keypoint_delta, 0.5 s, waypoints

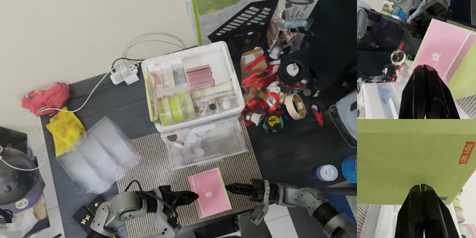R 92 874 0, -99 0 12, 0 -100 0, 0. L -2 779 -24, 88 47 9, -37 79 -48, 0. Camera 1006, -5 97 22, 100 5 0

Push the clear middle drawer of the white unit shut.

R500500500 L493493500498503505498502504
